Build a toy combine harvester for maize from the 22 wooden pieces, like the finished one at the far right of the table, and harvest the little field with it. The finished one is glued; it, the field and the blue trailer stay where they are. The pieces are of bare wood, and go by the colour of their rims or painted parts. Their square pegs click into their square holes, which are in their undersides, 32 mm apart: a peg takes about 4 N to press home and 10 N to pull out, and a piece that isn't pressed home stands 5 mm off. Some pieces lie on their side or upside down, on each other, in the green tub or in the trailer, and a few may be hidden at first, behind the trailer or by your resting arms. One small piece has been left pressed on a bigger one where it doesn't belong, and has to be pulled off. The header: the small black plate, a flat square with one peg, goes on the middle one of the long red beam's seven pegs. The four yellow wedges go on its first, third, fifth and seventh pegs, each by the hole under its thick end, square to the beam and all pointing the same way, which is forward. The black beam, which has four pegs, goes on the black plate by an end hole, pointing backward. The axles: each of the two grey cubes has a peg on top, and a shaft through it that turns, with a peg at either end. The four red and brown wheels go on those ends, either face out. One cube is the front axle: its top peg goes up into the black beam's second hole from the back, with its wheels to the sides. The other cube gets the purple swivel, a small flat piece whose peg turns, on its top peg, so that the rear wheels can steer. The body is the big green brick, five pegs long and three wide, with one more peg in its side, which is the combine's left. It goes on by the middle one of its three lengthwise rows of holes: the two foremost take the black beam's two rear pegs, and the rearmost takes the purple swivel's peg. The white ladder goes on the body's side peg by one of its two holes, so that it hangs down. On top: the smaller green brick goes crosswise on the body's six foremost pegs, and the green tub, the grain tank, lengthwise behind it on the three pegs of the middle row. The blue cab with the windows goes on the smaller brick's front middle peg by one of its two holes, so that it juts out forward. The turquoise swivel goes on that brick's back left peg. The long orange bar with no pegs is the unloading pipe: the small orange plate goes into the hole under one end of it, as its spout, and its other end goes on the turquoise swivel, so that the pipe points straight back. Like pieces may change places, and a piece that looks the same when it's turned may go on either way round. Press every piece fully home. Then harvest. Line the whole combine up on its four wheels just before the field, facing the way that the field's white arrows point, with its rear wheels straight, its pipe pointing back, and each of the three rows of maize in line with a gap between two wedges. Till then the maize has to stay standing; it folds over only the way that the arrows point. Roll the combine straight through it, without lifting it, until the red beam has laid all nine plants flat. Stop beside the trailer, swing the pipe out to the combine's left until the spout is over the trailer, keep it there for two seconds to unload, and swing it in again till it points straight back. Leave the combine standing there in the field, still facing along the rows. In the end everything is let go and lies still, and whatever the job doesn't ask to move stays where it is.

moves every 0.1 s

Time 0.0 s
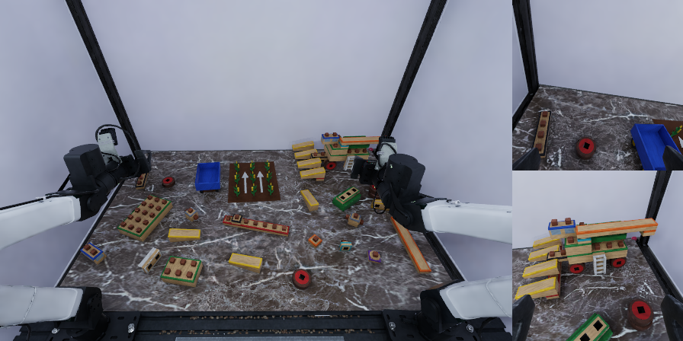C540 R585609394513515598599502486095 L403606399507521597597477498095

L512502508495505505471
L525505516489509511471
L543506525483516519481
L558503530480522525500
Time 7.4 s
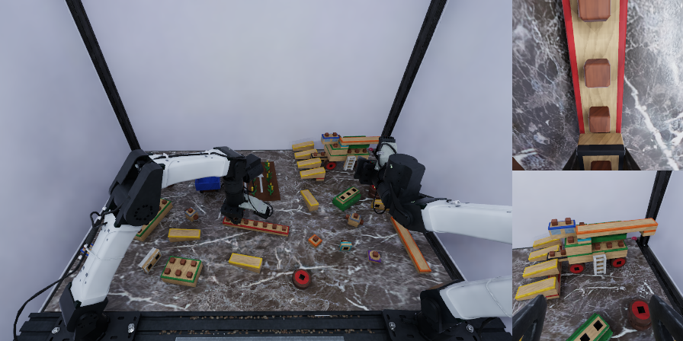C540 R585609394513515598599502486077 L480657374500600500477500403030

L502465501501500499490
R485492500501494500500 L507442500501499494490
R469484499503488499500 L510427497502497490490
R448474496505479499500 L510416490501497486490
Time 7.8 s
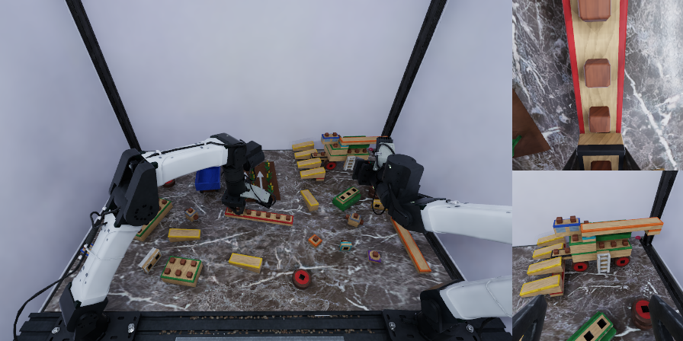C540 R582610394508516598600501491077 L483645376505600501477503403030

R432463492508473499500 L509407485502496483490
R423460487511469499500 L513402477503495473490
R420461483513467500500 L516403471504494466490
R420468476514466500500 L518416462503495458490
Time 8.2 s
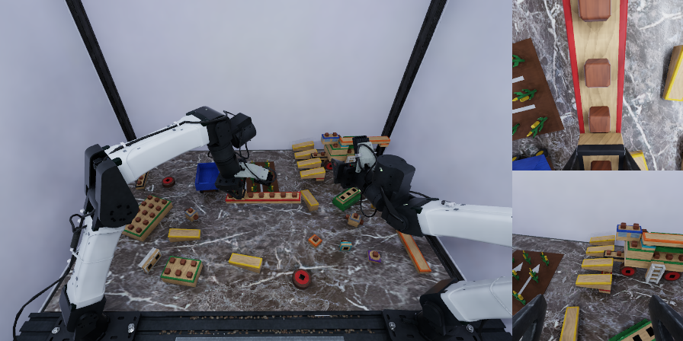C540 R559605389478512597598500522077 L484621370526597504481509402030

R421469472515466501500 L523427460504497453490
R424471465517466501500 L523440456504500449490
R426475459517466501500 L524444455505503446490
R431476451518466502500 L517447448506507444490
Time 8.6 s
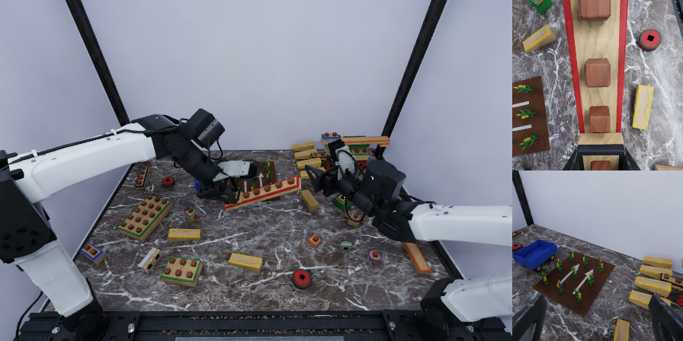C540 R536601379446502584584496554077 L483610354560580504487515402030

R435478445518466502500 L511445442507511443490
R441479439518466503500 L505446442508513446490
R445478435518467504500 L501446445509515450490
R451479430519467505500 L502451457509514459490
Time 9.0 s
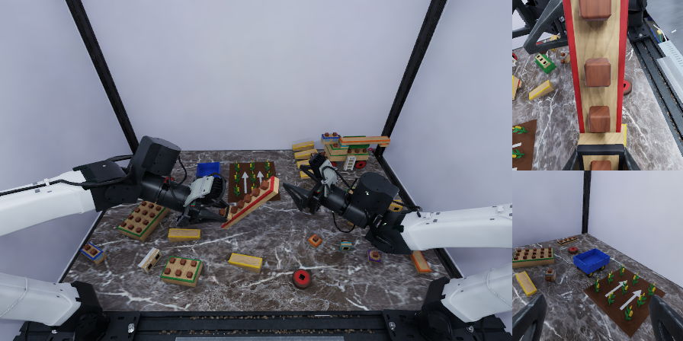C540 R517598361421492561561489578076 L479603336587548500487524404030

R456480426519467505500 L501459465508513467490
R463481423520467506500 L504467479506509477490
R469481420520468507500 L505475488504506484490
R475482425519470508500 L506480494503504489490
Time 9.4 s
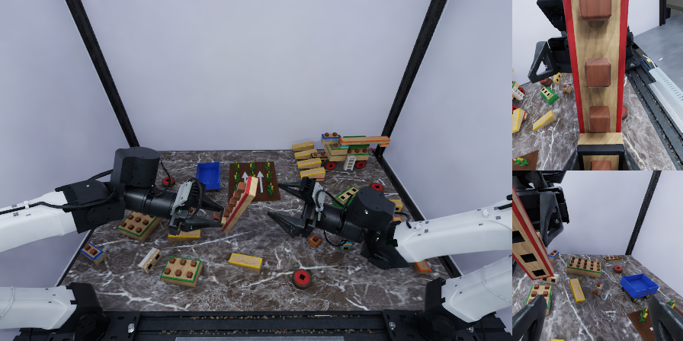C540 R504596339406483529532478592076 L479597330595532495484531406030

R481483430517473508500 L505485496502503492490
R481482454513482507500 L504488496501502494490
R480482474509490506500 L503490497501502494490
R485484490506496505500 L503491498501501495490
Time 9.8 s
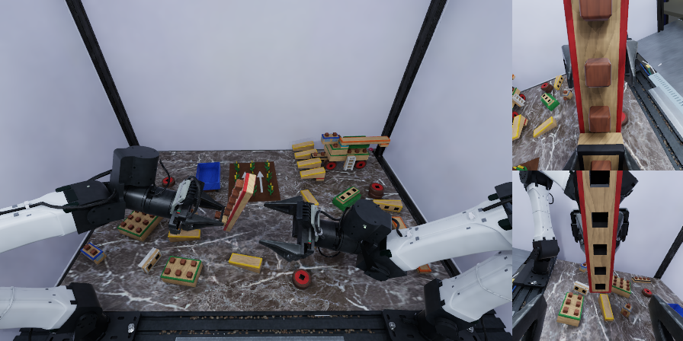C540 R498596325402480508514470594076 L480596329596529493484531406030

R490481498505499506500 L502492499502501496490
R496479499504500506500 L501493499502500497490
R498480499504500506500 L500495500
R498481499504500506500 L500498500
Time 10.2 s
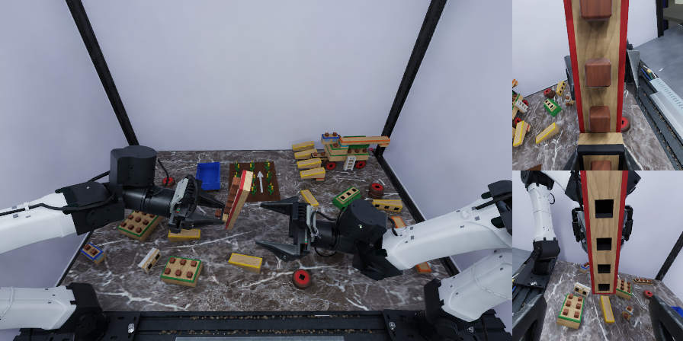C540 R497595324402479508514470594076 L480593329596525493484533407030

R498481499504500506500
R498483499503500505500 L500503501
R499490499502500503500 L500503501
R499496500 L500503501
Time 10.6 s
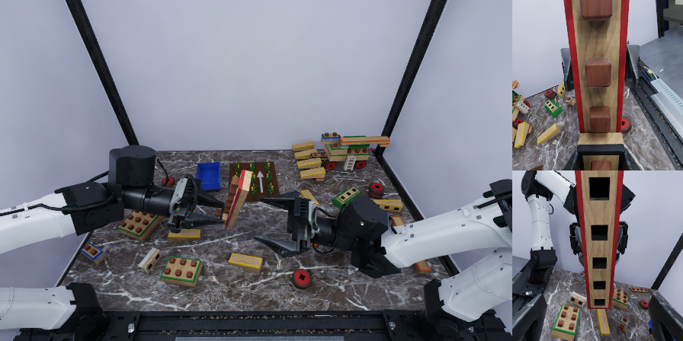C540 R496591324404474507515467593076 L480593329597525493485534407030

L500503501
L500503501
L500503501
L500502501
L500502501
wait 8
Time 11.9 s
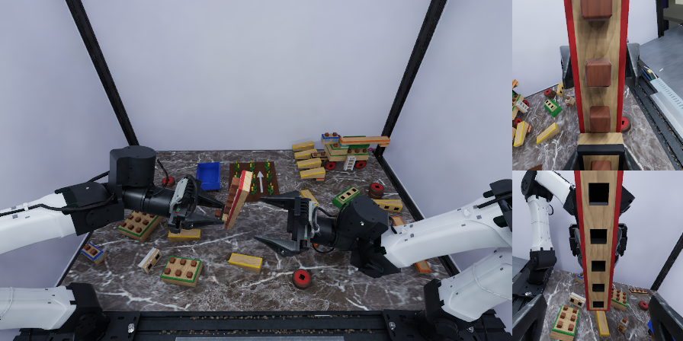C540 R496590324404474507515467593076 L480593329596525493485533407030

hold
hold
hold
hold
hold
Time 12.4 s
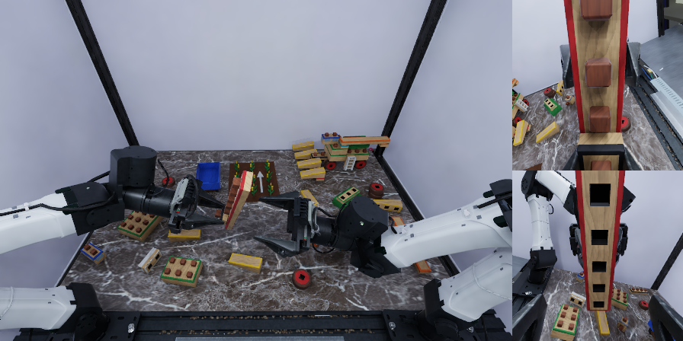C540 R496591324404475507515467593076 L480594329596526493485533407030

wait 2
R489498502
R478496504
R468494505
R466495505
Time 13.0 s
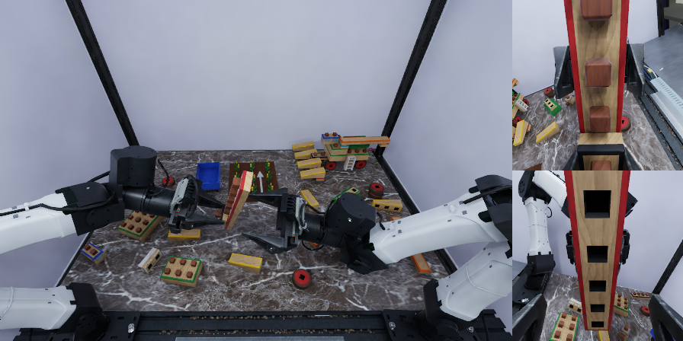C540 R490589325404474506515467593076 L480594329596526493485533407030

R473496503
R480497501
R489500501
R495502501
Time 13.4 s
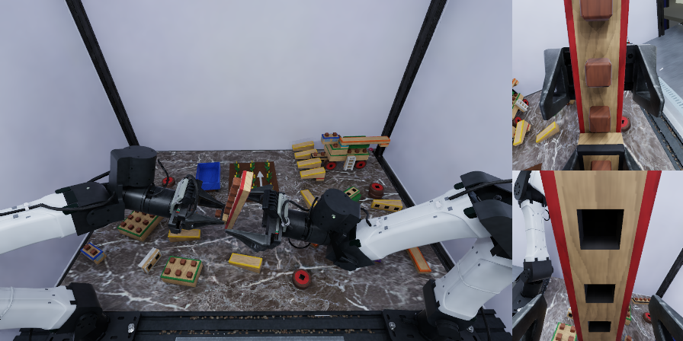C540 R483587325404474506515467593076 L480594329596526493485533407030

R498504502
R499503502
R499502501
R500502501
R500502501
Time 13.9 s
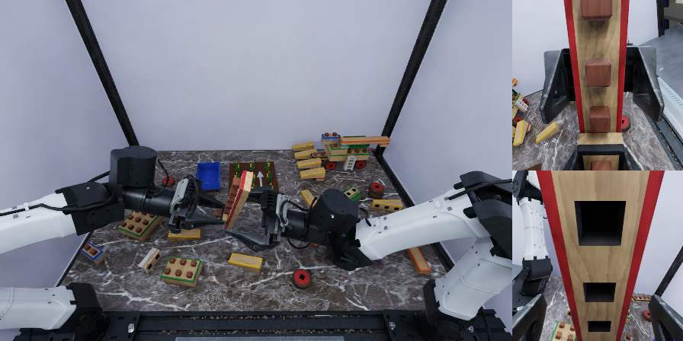C540 R483587325404474507515467593076 L480594329596526493485533407030

hold
hold
hold
hold
hold
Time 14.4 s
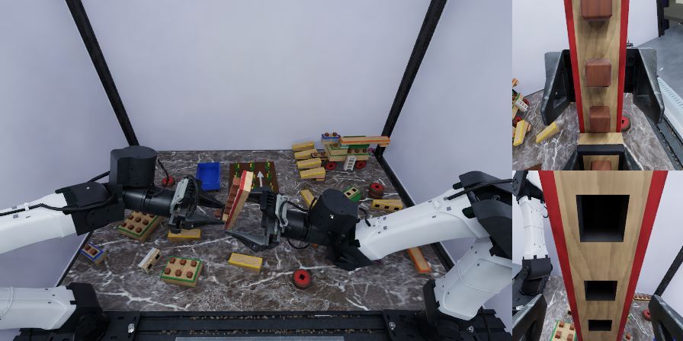C540 R482587325403475507515467593076 L480594329596526493485533407030

R500500500500500500460
R500500500500500500460
R500500500500500500460
R500500500500500500462
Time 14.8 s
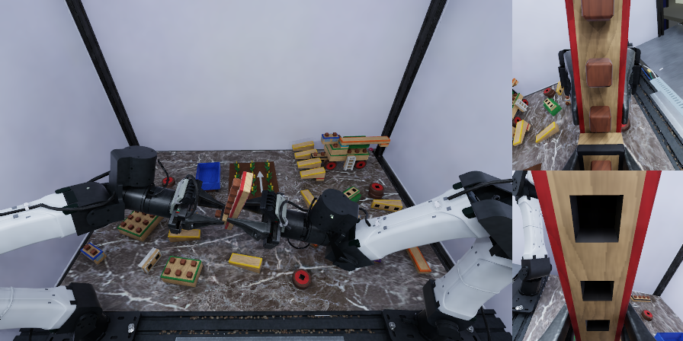C540 R482587325404475507516467593031 L480594329596526493485533407030

R500500500500500500469
R500500500500499500470
R500500500500499500470
hold
R500500498
R500500498
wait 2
R501502499 L498498501
R503504500499500499490 L497498502
R504506501 L495497502
R505508501499500498490 L494496501
R506510501499501497490 L493495502500499499490
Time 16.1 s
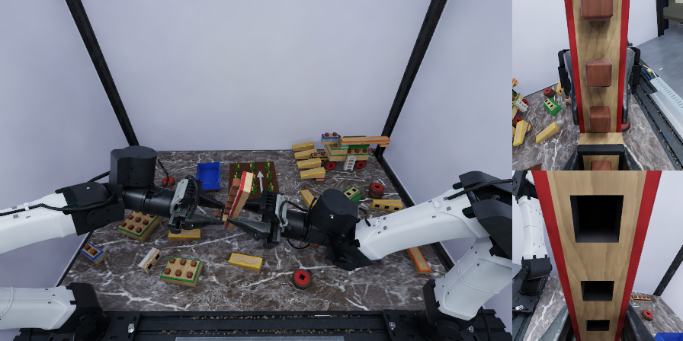C540 R482587325403475507515467593031 L480594329596526493484533407030

R507512502498501497490 L492495503
R509514503498501496490 L490494504
R510516503498501496490 L489493505501498499490
R510516503498501496490 L489493505
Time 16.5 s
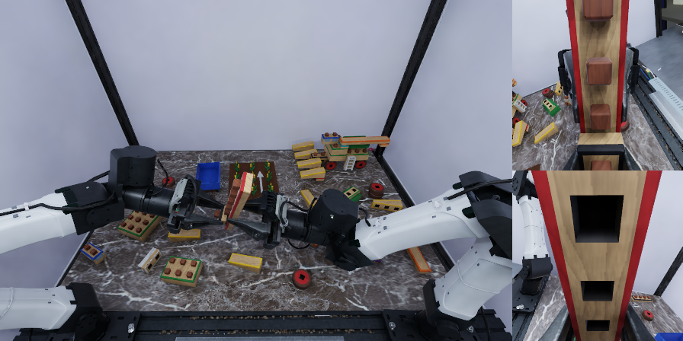C540 R483588326403475507516467593031 L479594329596526493484532407030

R510515504498502496490 L490493505
R506510499498500497490 L495492499
R506504499 L497494498
R506502499 L497495498
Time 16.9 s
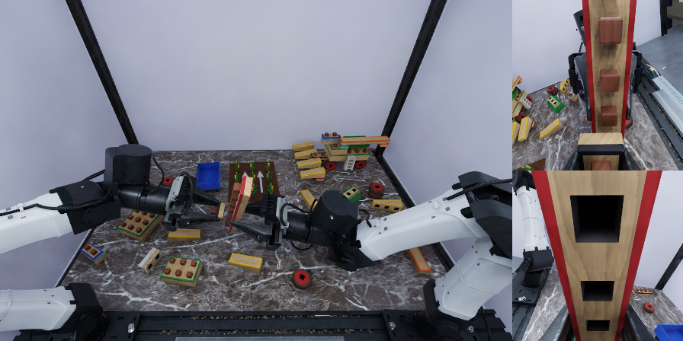C540 R483591326403479507514467593031 L478593330597526495486533407030

R506501499 L498496498
R506500499 L498497499
R505497500 L499498499
R503496501
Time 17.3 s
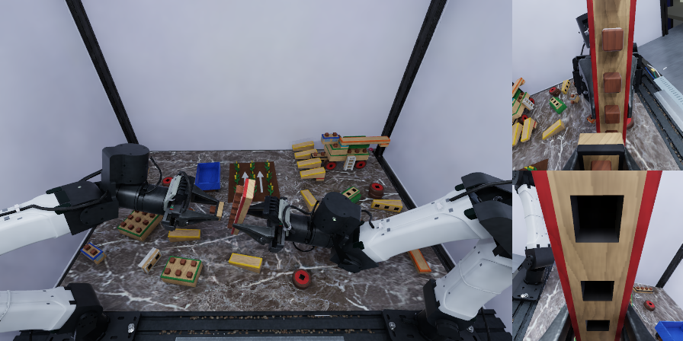C540 R485592326402479507514468594031 L477592330597525495487534407030

R501497501
hold
hold
hold
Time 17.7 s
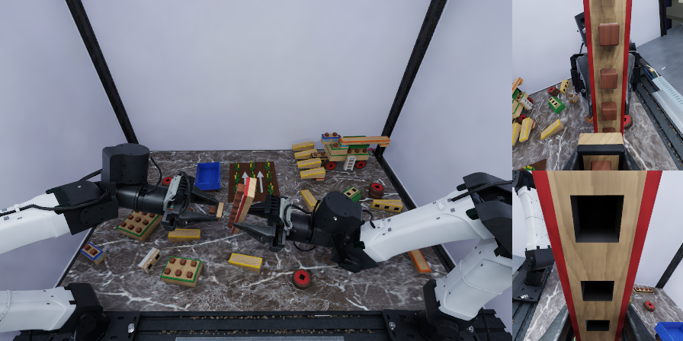C540 R485592326403479507514468594031 L477592330597525495486534407030

hold
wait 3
L501497498
L502494496499500499490
L504487491499501498490
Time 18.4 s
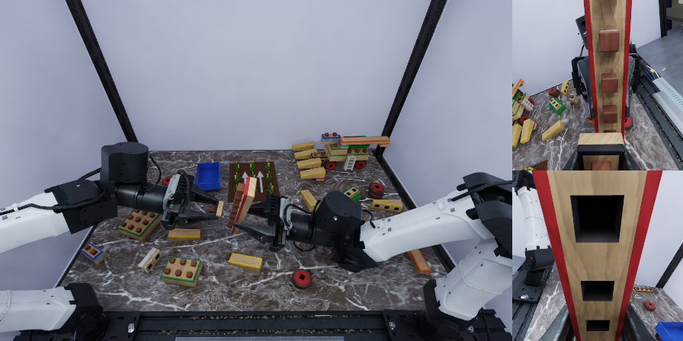C540 R485592326403479507514468594031 L477591330597525495486534407030

L506483489498501497490
L507478485498501496490
L507477485497500496490
L506481489497499497490
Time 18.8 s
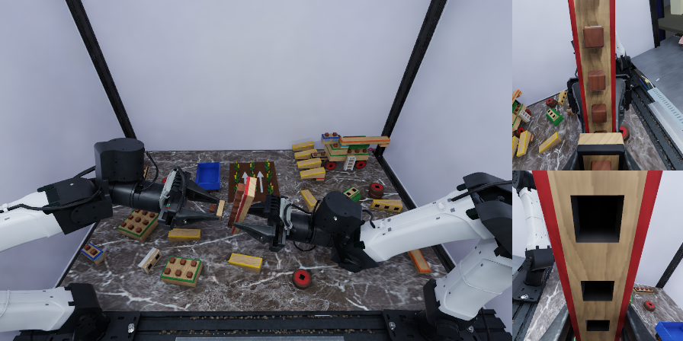C540 R485592326403479507514468594031 L479585325597521491484534408030

L505484493497498498490
L504491498497497499490
L503497501498497500490
L502500502498497500490
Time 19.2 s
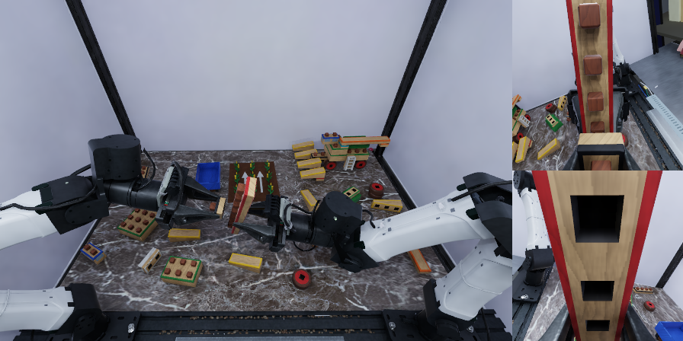C540 R485592326403479507514468594031 L480582323598519490484534407030

L502501502499497500490
L502500502
L502500502
hold
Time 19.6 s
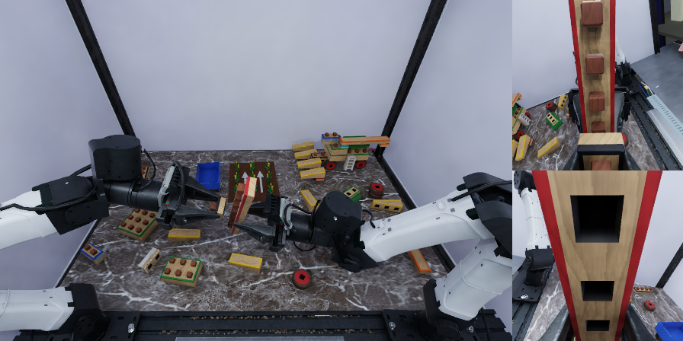C540 R485592326403479507514468594031 L480582323598519491485533407030

hold
hold
hold
hold
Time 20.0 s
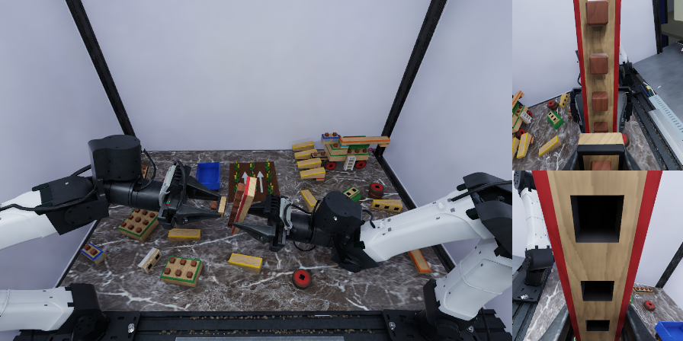C540 R485591326403479508514468594031 L480582324598519493487532406030

hold
hold
L501502499
L503503498
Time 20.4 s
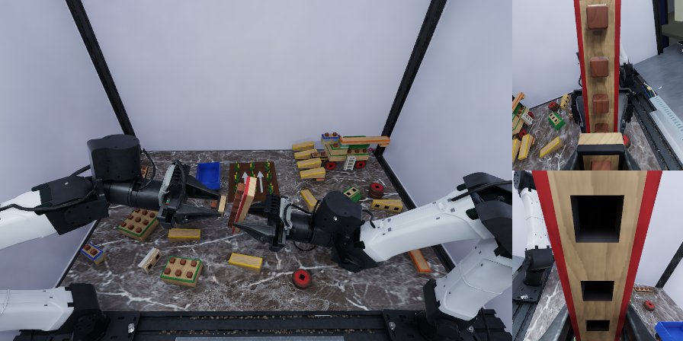C540 R485591326403479508514468594031 L481581324598518493487533407030

L505504498
L506505499
L505505501
L504507502
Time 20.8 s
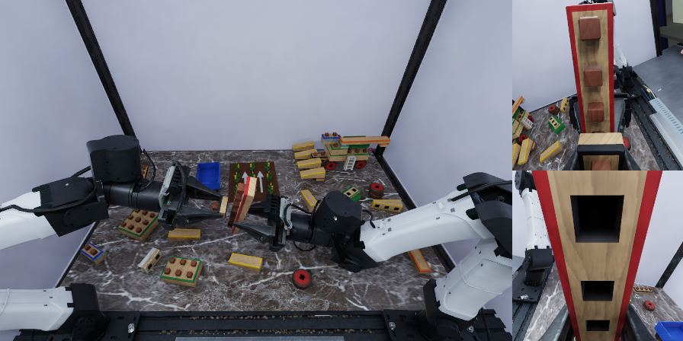C540 R485591326403479508514468594031 L481580322598517492486534407030

L503507503
L502508503
L502508503
L502508503
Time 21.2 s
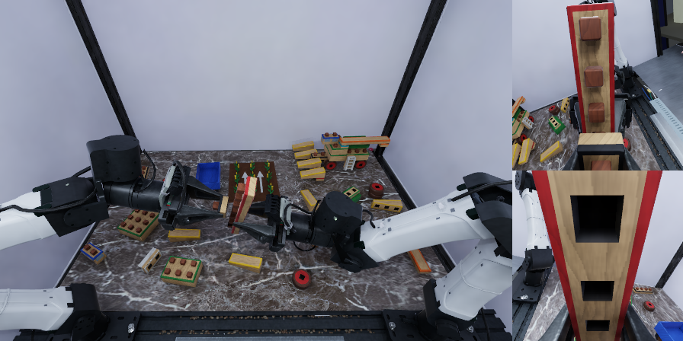C540 R485591326403479508514468594031 L482580322598517492487534407030

L502508503
L501507502
L500505501
L500503501
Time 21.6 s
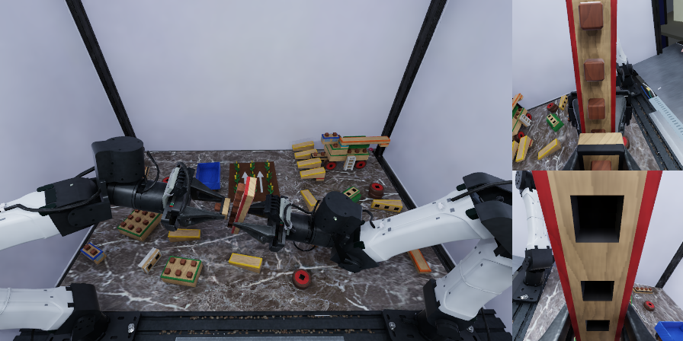C540 R485592326403479508514468594031 L482582323598519492486533407030

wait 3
L500501503
L501501505499500501490
L501501505
L500499503
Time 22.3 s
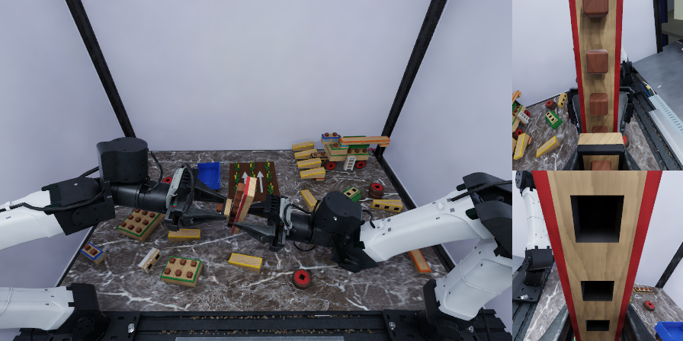C540 R485592326403479508514468594031 L483584324598520493486532406030

L499496500
L499494498
L499494498
L499494498
L499494498
L499494498
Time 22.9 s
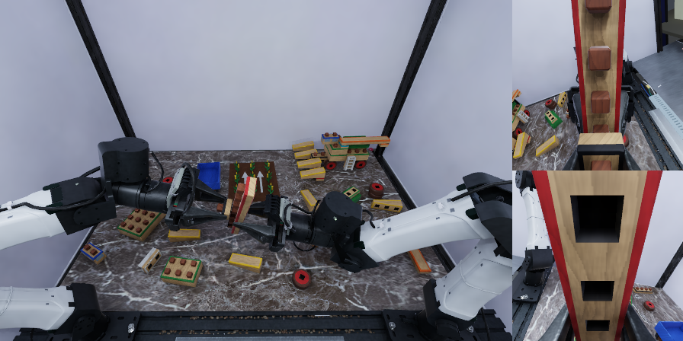C540 R485592326403479508514468594031 L483584324598520492486531406030

L499494499
L499495499
L499496499
hold
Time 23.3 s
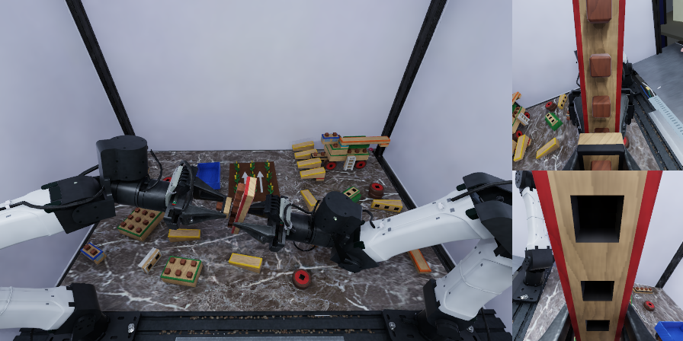C540 R485592326403479508514468594031 L483583324598520492486532406030

hold
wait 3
L501498498
L502497497
L502497497
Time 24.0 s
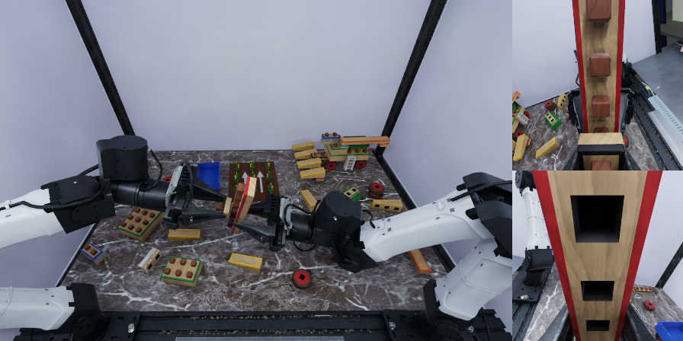C540 R485592326403479508514468594031 L483582324598520492486532406030

L501498499
hold
hold
hold
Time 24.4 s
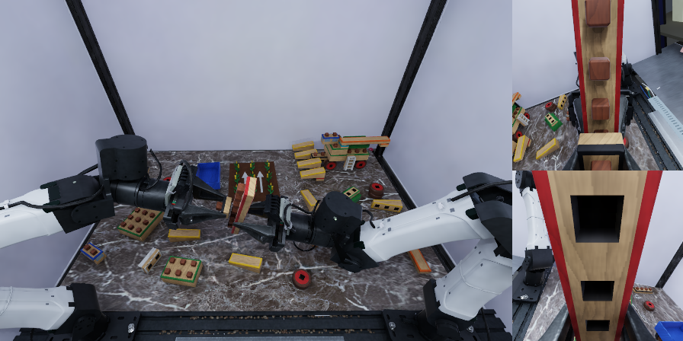C540 R485592326403479508514468594031 L483582324598520491485532406030

hold
hold
hold
hold
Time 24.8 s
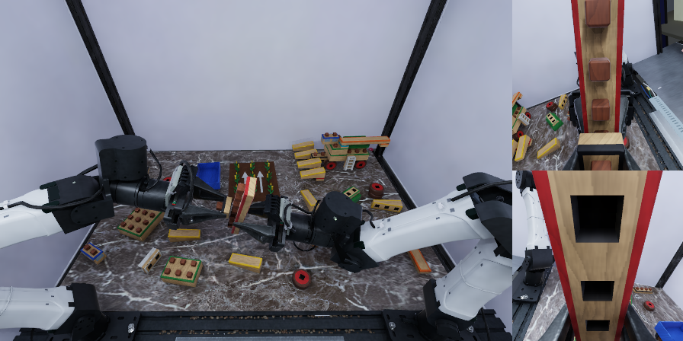C540 R485592326403479508514468594031 L483582324598520492486532406030

hold
hold
L500501500
L500502501
L500502500
L500502500
L500502500
L500502500
L500502500
L500502500
L500502500
L500502500
L500502500
L500502500
L500502500
L500502500
L500502500
L500502500
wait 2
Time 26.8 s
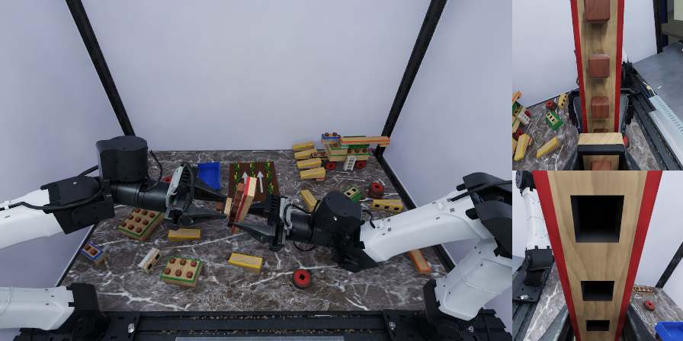C540 R485592326403479508514468594031 L483583324598520492486532406030

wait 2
L502500500
L504501500
L503501500
L503502500
L503503500
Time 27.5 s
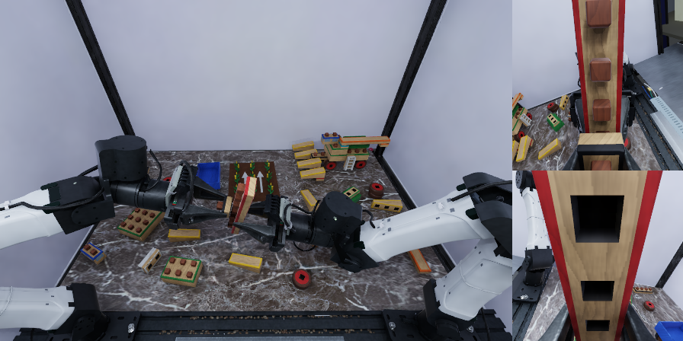C540 R485592326403479508514468594031 L483582324598519493487533407030

L503503500
L503503500
L503504500
L503503500
L502503500
L502502500
L501502500
L501502500
L496500500
L492499501500500500490
L488498501
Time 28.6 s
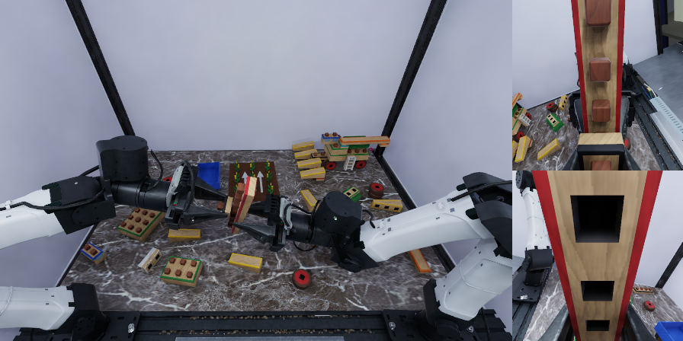C540 R485591326403479508514468594031 L483582324598519492486532406030

L486497501
L486496499
L488497498
L490497497
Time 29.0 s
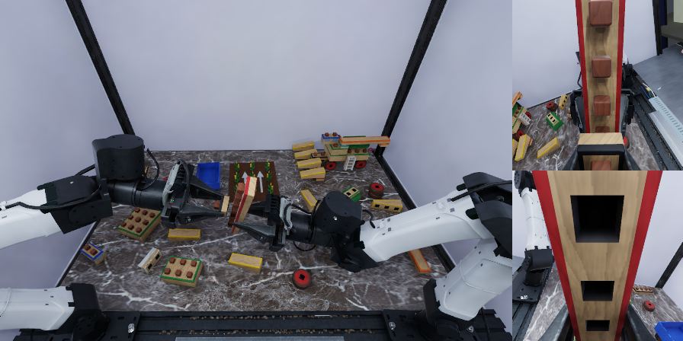C540 R485591326403479508514468594031 L482582324598519492486532406030

L494499498
L496500499
L499501499
L502501500
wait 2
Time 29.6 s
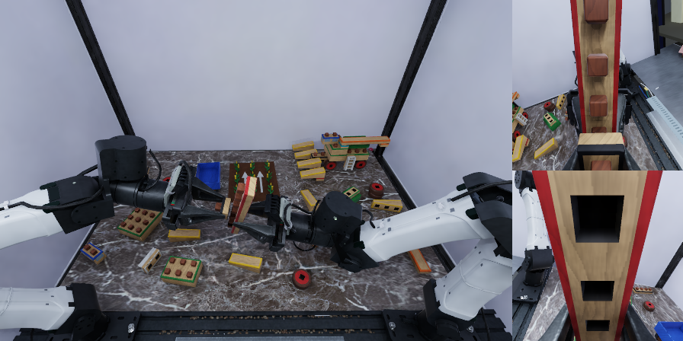C540 R485591326403479508514468594031 L482583323598520491485531406030

L499499502
L498497502
L497498502
L497498501
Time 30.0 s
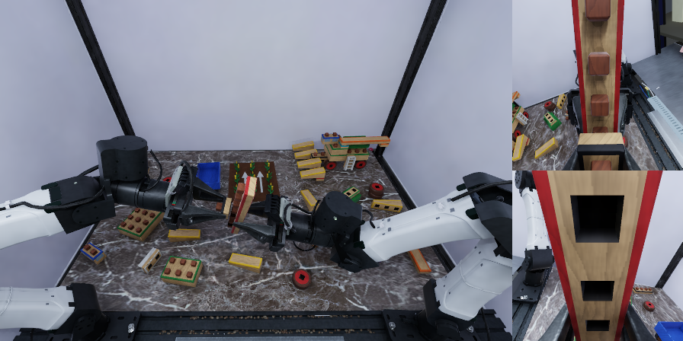C540 R485591326403479508514468594031 L483583324598520491485531406030

L497498501
L498497501
L498497500
hold
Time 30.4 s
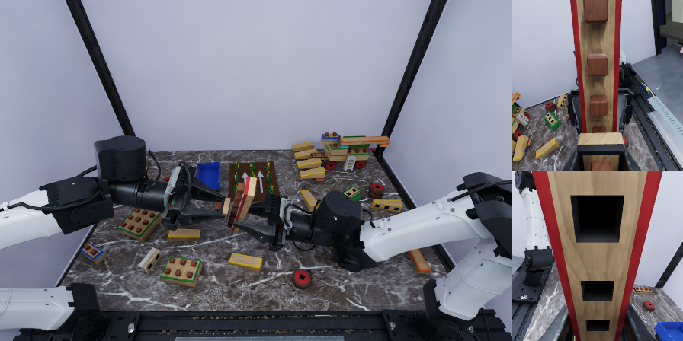C540 R485591326403479508514468594031 L482582324598519491486532406030

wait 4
L501501501
L502501501
L502501501
L502501501
L502501501
L502501501
L502501501
L502501501
